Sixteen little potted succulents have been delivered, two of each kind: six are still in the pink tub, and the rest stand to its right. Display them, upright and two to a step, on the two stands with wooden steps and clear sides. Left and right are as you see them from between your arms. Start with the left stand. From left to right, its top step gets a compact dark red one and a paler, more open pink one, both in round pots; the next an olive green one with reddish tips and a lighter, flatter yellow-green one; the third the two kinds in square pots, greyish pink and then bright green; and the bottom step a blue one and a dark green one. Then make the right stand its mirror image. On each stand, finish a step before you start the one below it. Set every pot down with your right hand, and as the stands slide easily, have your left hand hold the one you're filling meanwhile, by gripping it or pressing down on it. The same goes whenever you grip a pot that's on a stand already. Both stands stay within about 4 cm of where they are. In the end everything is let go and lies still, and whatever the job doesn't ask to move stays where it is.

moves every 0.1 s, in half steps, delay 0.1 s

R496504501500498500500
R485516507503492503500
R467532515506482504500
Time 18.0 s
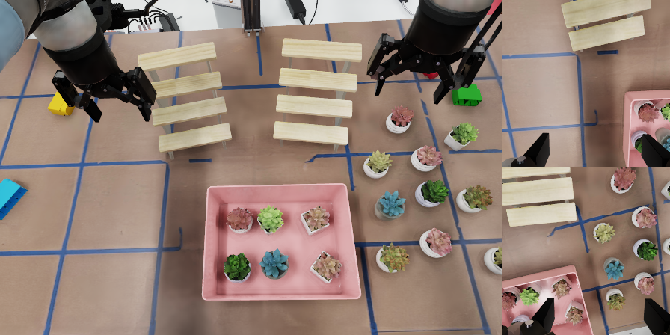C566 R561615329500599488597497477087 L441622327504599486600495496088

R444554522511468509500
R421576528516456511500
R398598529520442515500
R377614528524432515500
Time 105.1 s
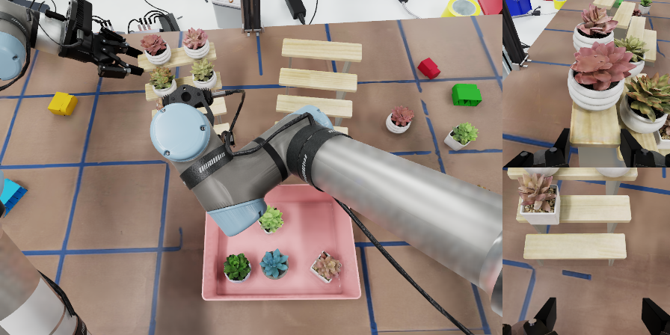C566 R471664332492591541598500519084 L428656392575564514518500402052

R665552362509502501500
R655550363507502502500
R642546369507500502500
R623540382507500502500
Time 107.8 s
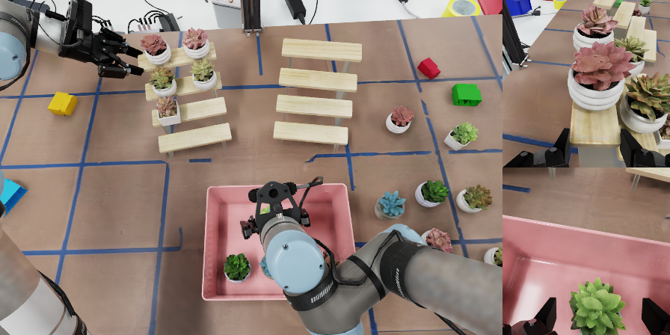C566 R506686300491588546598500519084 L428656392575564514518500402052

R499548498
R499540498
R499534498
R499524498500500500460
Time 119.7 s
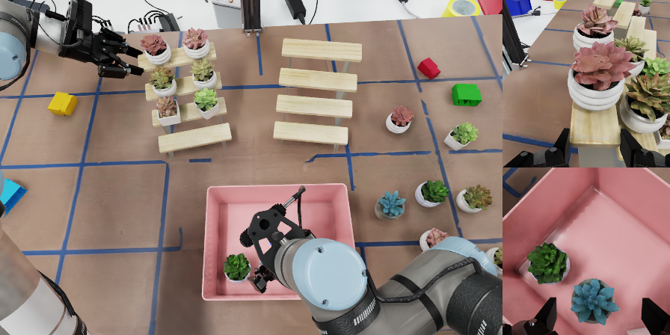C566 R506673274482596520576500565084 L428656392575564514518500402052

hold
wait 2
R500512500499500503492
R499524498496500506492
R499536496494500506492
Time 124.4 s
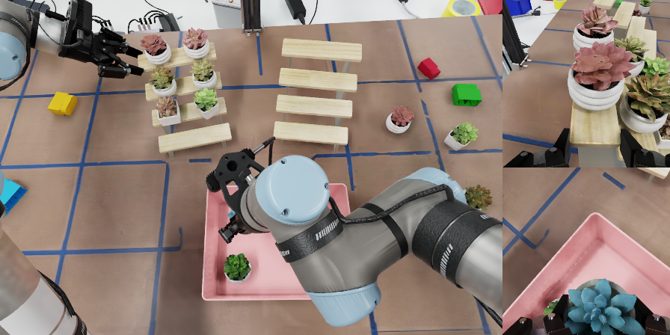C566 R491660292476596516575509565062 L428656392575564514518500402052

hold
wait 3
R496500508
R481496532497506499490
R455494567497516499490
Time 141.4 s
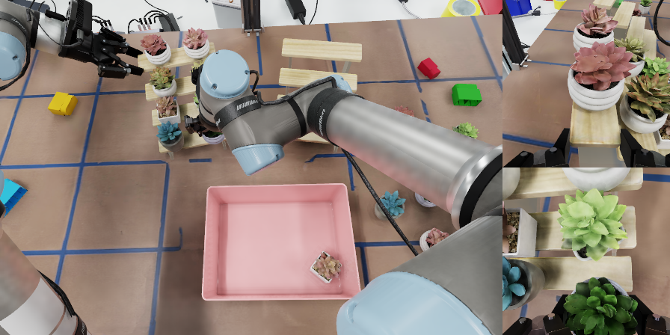C566 R471675352479595524597517518062 L428656392575564514518500402052

hold
R499508504
R497518511
R495528518
R494534525
R493536530
R494534527
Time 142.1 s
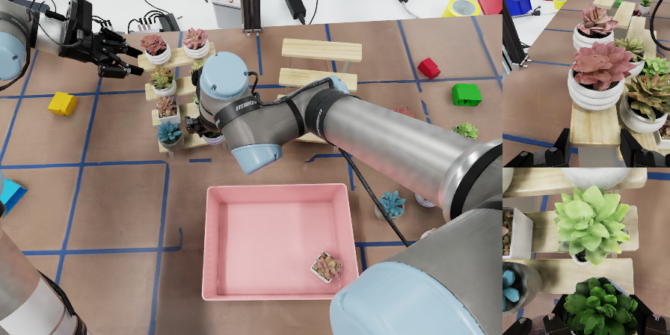C566 R471678353479595523597517519062 L428656392575564514518500402052

R495532525
R497530522
R497524516
R498518513
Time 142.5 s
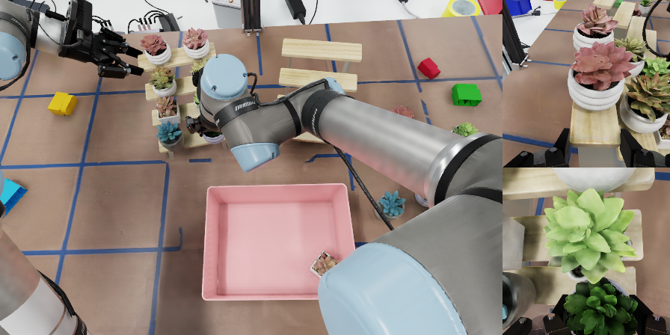C566 R470682356479595523597517519062 L428656392575564514518500402052

R499510509501502502515
R500506506501502502515
R499502504501502502515
R501502502501502502515
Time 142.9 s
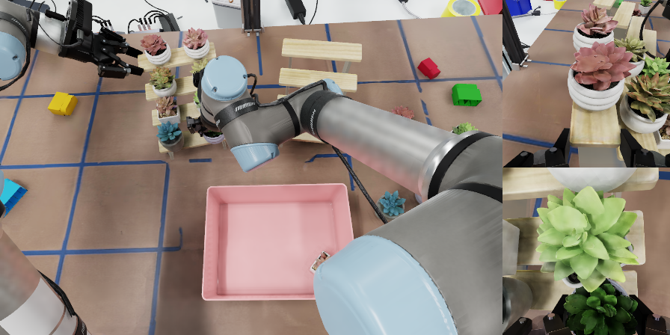C566 R470684357479595523597517518062 L428656392575564514518500402052

R501500502500500500515
hold
hold
hold
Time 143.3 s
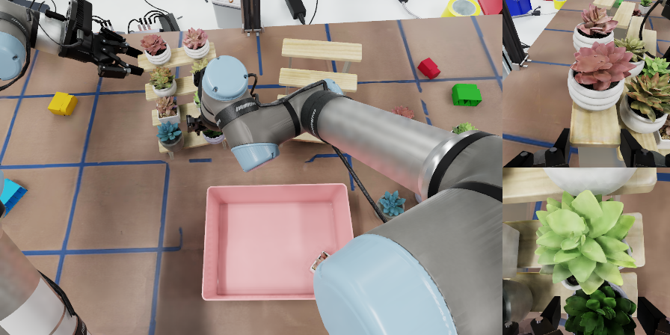C566 R470684357478595524597518518077 L428656392575564514518500402052

hold
hold
hold
hold
L500500500500500500521
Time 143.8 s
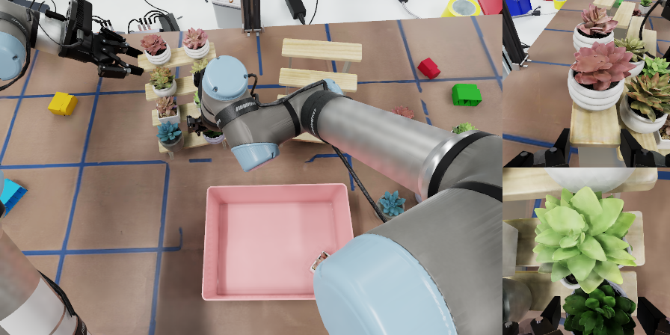C566 R470684357479595523597517518077 L428656392575564514518500402052

L500500500500500500521
L500500500500500500521
L500500500500500500521
L500500500500500500521
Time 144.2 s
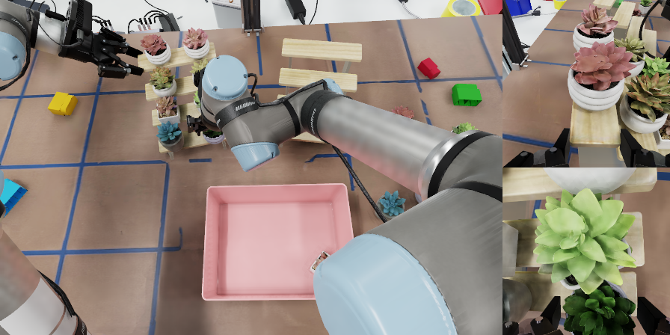C566 R470684357479595523597517518077 L428656392575564514518500402058

L500500500500500500507
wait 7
R503486482 L496474499
R503472465 L491450499
R509450442 L494414500
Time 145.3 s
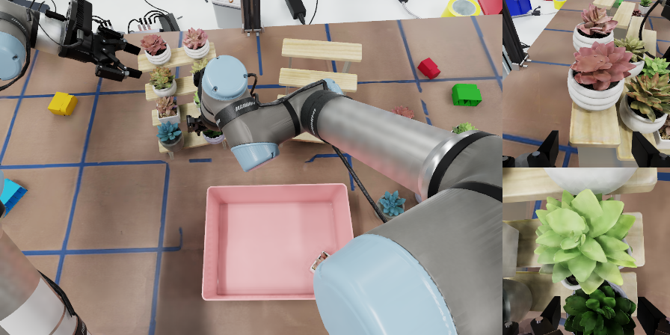C566 R470684357479595524597517518077 L428656392576564514518499402073

R511432425 L498384501
R520420413 L527376504
R526412407 L555378507
R537410408 L585386510
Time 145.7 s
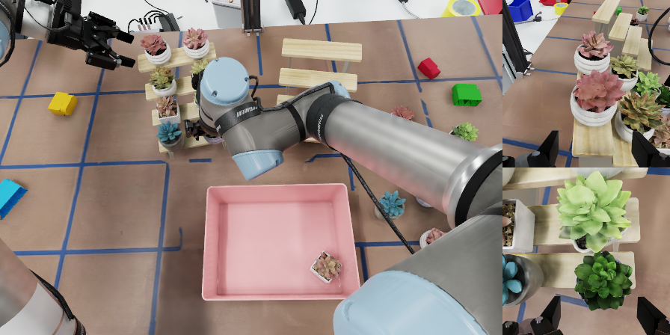C566 R471676349478595524597517518077 L429645392576564514518499402073

R549408410 L607392511
R564410418500500500507 L618398512500500500508
R576412424500500500507 L624400512500500500508
R562434446500500500507 L595424509502500499508
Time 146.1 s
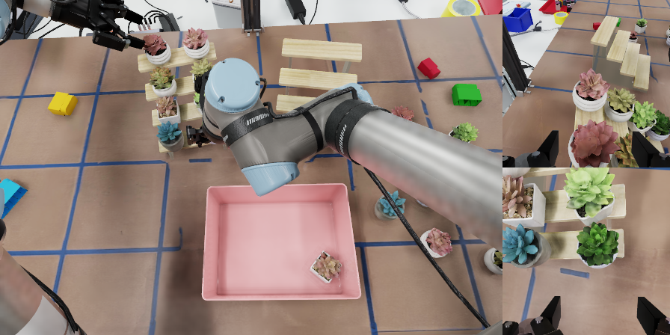C566 R476665339478595524597517518077 L440632393575564514518499402073

R547456464500500500507 L567446505502500499508
R527476479 L539466504502500499505
R515490489 L520480502
R509496495 L509488501
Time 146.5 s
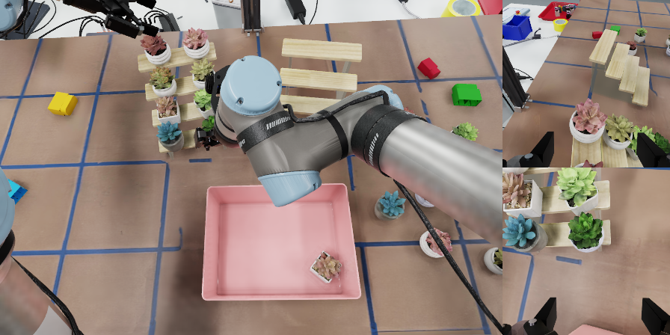C566 R482659334478595524597517518084 L449625394576564514518499402080

R506498498 L504492501
L503494501
L503496501
hold
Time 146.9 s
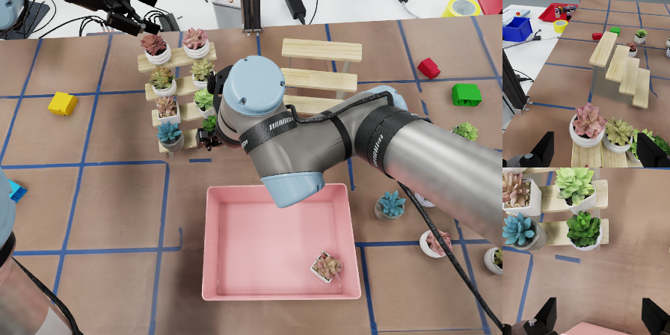C566 R483658333478595524597517518084 L450624394576564514518500402080

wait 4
R504502501500504500500
R520504504497510499500
R549508507495524497500
R583514509491538497500
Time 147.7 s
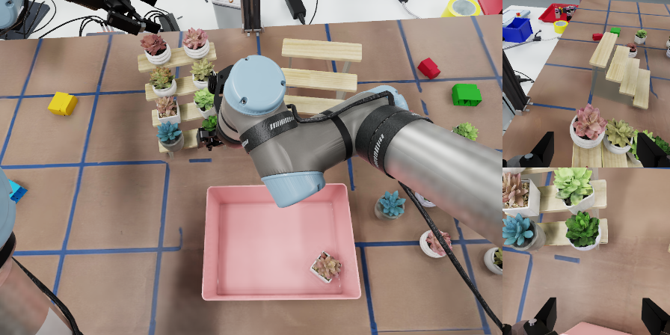C566 R484659333479595524597517517084 L450624394576564514518500402080

R619518509488554496500
R652522509485570494500
R682526503484584495500
R709528495483598493500
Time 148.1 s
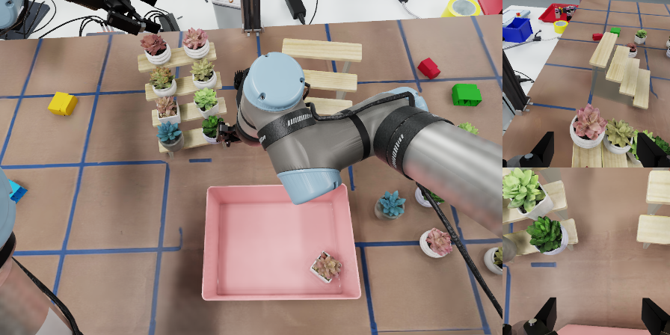C566 R496661335485596523599516496084 L450624394576564514518500402080

R730532483480608492500
R744534468482618489500
R756536452482626489500
R696528457486598490500
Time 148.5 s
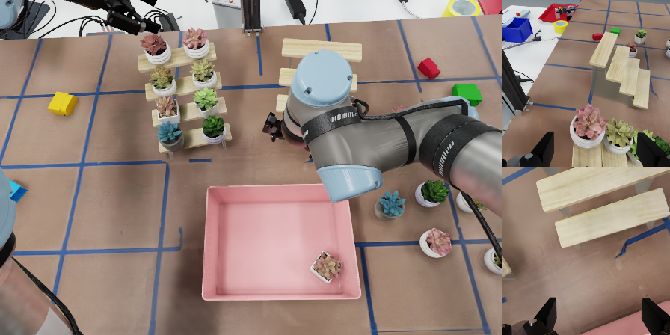C566 R523664333498598519588511454084 L450624394576564514518500402080

R698528442488602489500
R699528426489606487500
R714530409489618485500
R721530390490626482500
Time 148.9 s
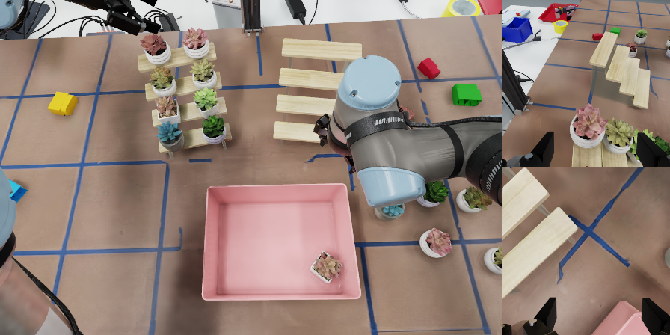C566 R548668327509599512559504420084 L450624394576564514518500402080

R718532374491630480500
R706530363493628477500
R687528357494624477500
R667526355494618477500
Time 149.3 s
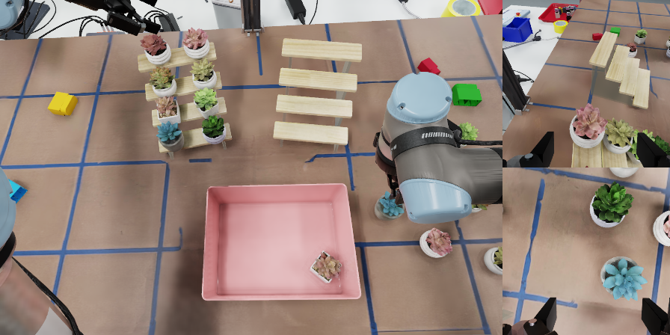C566 R574672313520598499510497401084 L450624394576564514518500402080

R646524360496608476500
R625522367496598476500
R603518378497586478500
R583516393498572480500
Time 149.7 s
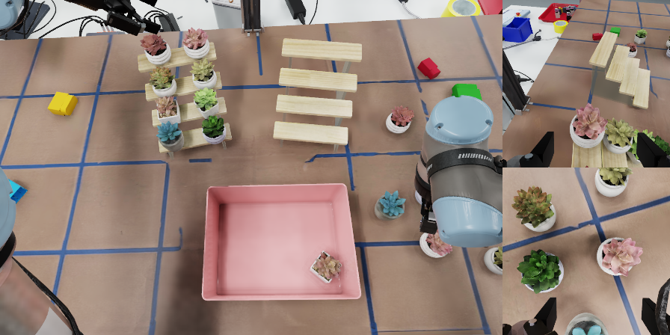C566 R593674297527595486464497407084 L450624394576564514518500402080

R562512412497558484500
R544508435498542488500
R526506458498528492500
R515504476498516494500
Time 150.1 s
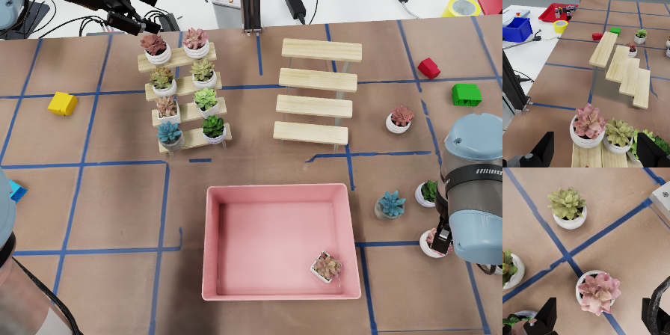C566 R601676286529593478441499419084 L450624394576564514518500402080

R508502487499508498500
R504500492
R503500495
hold
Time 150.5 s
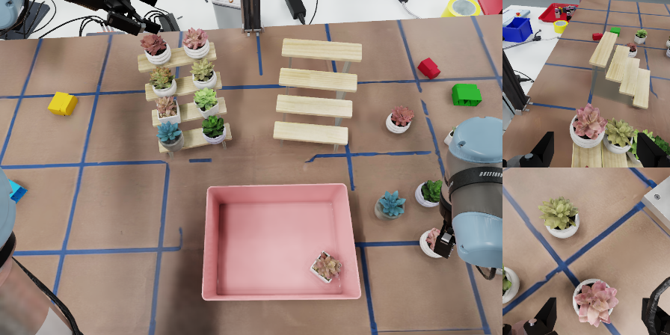C566 R602676284529593476437500422084 L450624394576564514518500402080

hold
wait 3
L522508510500504500500
L586532531500514500500
L676566554500528500500
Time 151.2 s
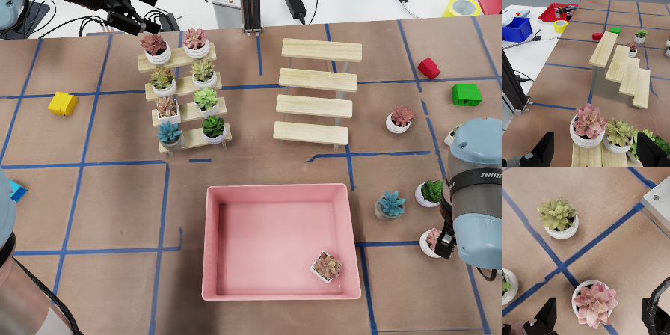C566 R603676283529593476437500422084 L451624395576564514518500402080

L772604565501542502500
L738592552501538502500
L781616536501542502500
L711588519500532500500
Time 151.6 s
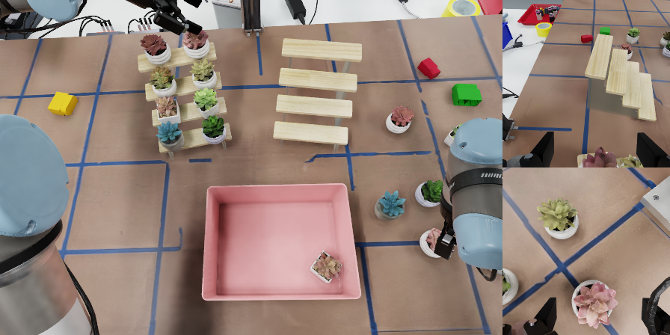C566 R603676283529593476437500422084 L475634402577564504505500400080

L725598504500532500500
L694586495500528500500
L647566492500522500500
L598544491500514500500
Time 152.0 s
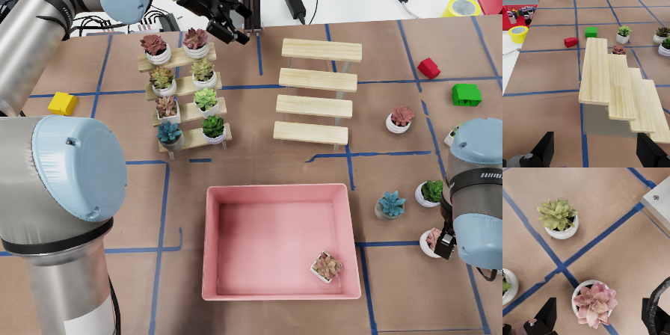C566 R603676283529593476437500422084 L501645403576564493491500400080

L555524495500508500500
L528512497
L514504498
L508502499
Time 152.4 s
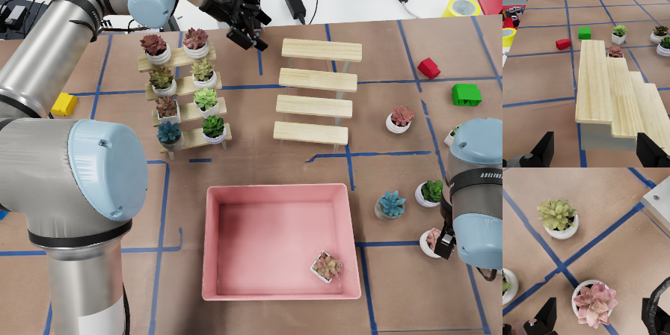C566 R602676283529593476437500422084 L510649403576564490487500401080

L504500499
hold
hold
hold
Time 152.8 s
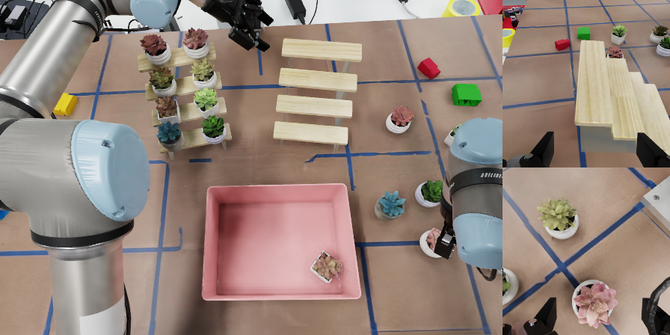C566 R603676283529593476437500422084 L511649402576564489486500401080

hold
R500512500 L504504499
R501524502 L510508497
R500536500 L514510498
R499546498 L520514496
R499548498 L522516495
R499550498 L522518495
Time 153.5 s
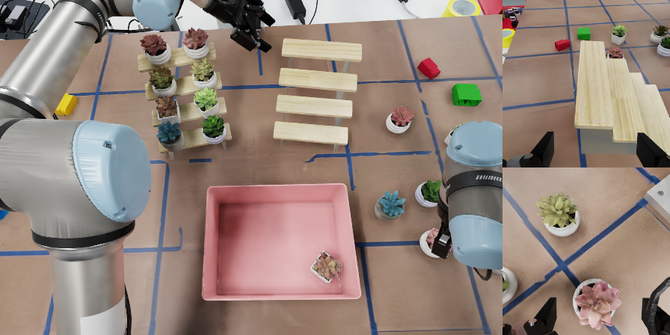C566 R603679284529593477437500422084 L512650402576564490486500401080

R499544498 L519518494
R499540498 L517516494
R499538496 L515516495
R499536496 L514514498
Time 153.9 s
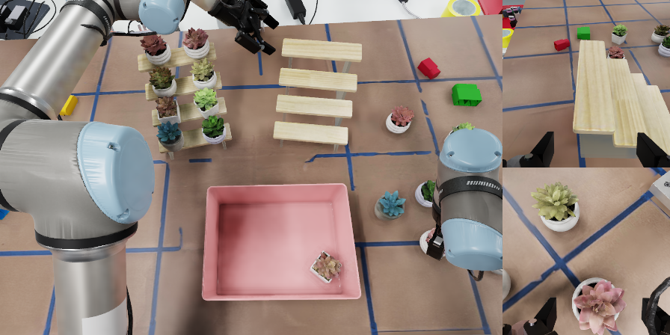C566 R603685284529593477437500422084 L514652402576564490486500401080

R499534496 L514514498
R499532496 L512514498
R499528496 L512514498
R499526496 L512512498
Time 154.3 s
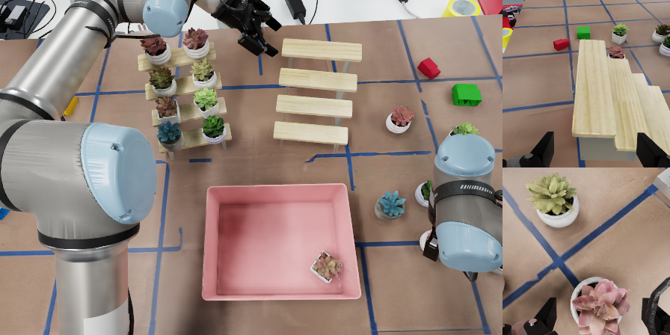C566 R603689284529593477437500422084 L516653401576564490486500401080

R499524496 L510512497
R499522496 L510510497
R499520498 L508510498
R499518498 L508508498
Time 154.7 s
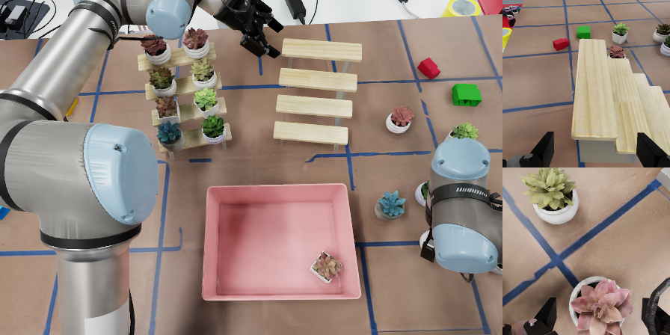C566 R603692284529593477437500422084 L517654401576564490486500401080

R499516498 L506508498
R499514496 L506508498
R499514496 L506508498
R499512496 L506508498
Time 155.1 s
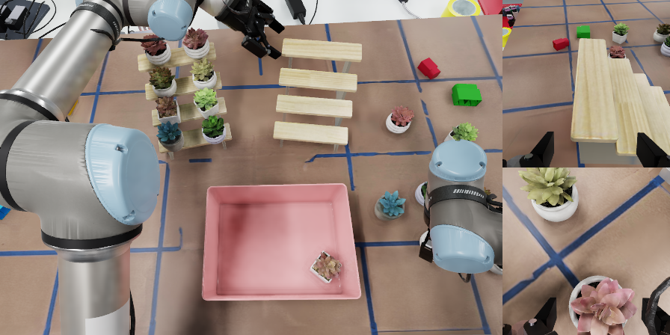C566 R603693284529593477437500422084 L518654401576564490486500401080

R499512496 L506506498
R499510496 L504506499
R499510496 L504506499
R499510496 L504506499
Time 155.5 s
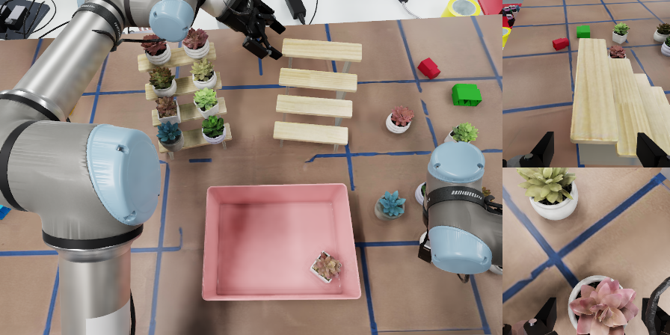C566 R603695284529593477437500422084 L518655401576564490486500401080

R499508498 L504506499
R499508498 L504504499
R499508498 L504504499
R499510496 L504504501
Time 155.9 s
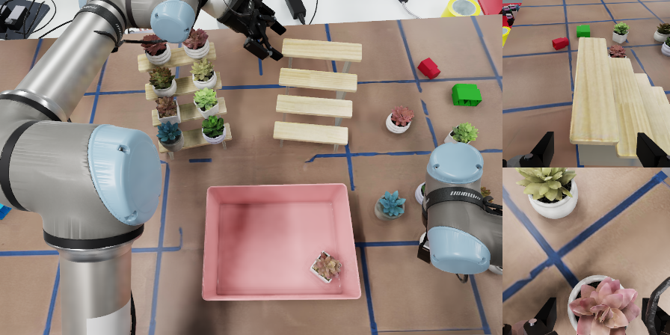C566 R603696284529593477437500422084 L519656401576564490486500401080

R499510496 L504504501
R499510496 L504502501
R499508496500500500460 L503500501500502500460
R499506496500500500460 L502498499500502500460
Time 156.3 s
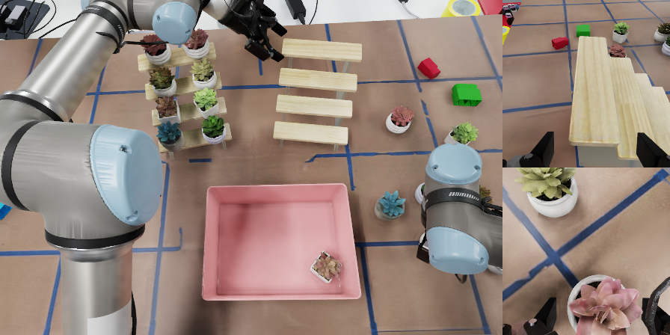C566 R603696284529593477437500422084 L519657401576564489486500401080

R499504496500500500460 L500496500500502500460
R499502496
R499502496500500500460 L500498500502500499460
R499502498498500501460 L498498501502500499460
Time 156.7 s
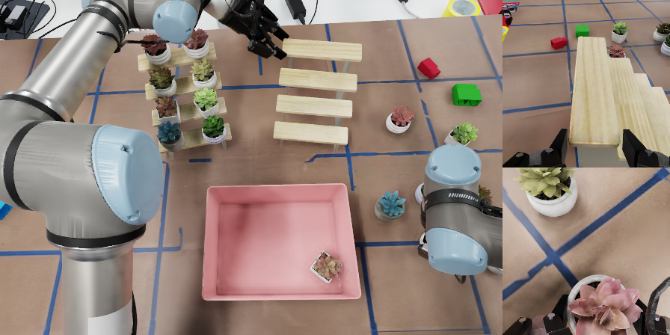C566 R603697284529593477437500422062 L520656401576564489486500401054

R499502498498500501460 L498500501500500500460
R499502498498500501460 L500500500500500500460
L498498501500500500460
hold
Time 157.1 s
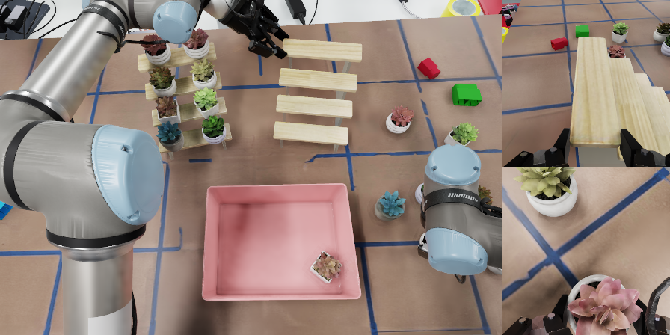C566 R603697284529593477437500422062 L520656401576564489486500401052

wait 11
R499476498
R499450498
R499404498
R501364502
R500334500
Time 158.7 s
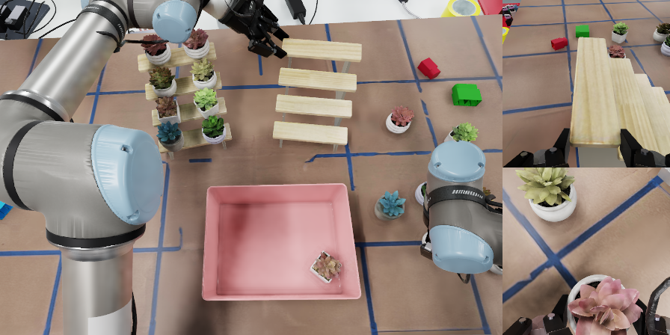C566 R602692283529593476437499422062 L519656401576564489486500401052

R500316500
R499354498
R499398498
R499440498
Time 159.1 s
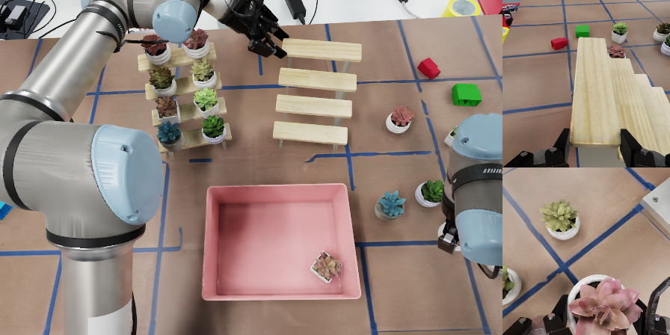C566 R603675284529593476437499422062 L519656401576564489486500401052

R499468498
R500484500
R500490500
R501496502
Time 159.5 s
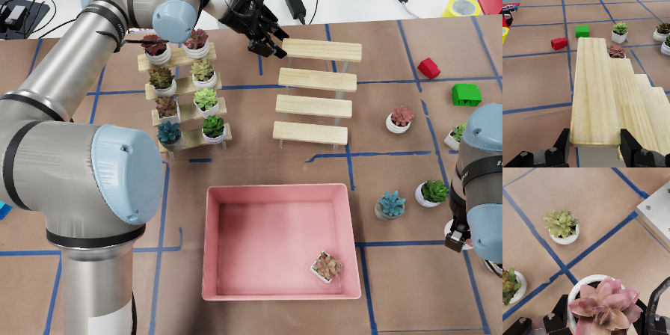C566 R602668283529593476437499422062 L519656401576564489486500401052

hold
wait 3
R499500504
R499498515500492500490
R495492535501484502490
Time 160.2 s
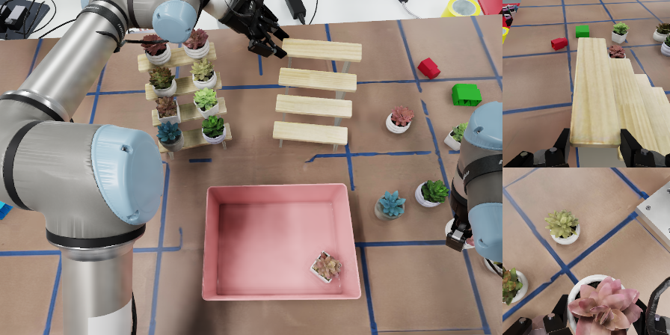C566 R603667284529593476437500422062 L519656401576564489486500401052

R490484560502472506490
R486476587501462508490
R478470612501450510490
R471464636502440512490
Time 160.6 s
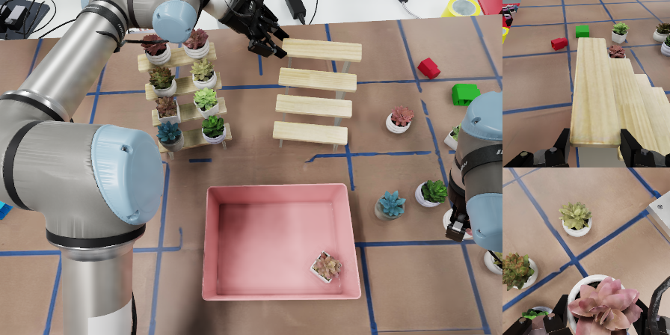C566 R602665290529593479445499416062 L519656401576564489486500401052

R461460658502430512490
R450456676502420514490
R438454691502412514490
R424454704504404511490
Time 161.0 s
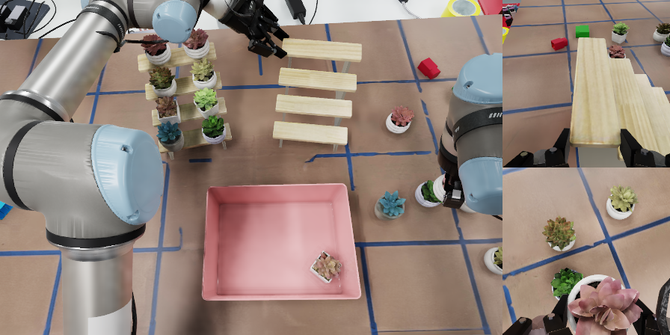C566 R598661308529595488470497405062 L519656401576564489486500401052

R412454712503400510490
R397454719505394509490
R383456720506392506490
R371458717506390504490
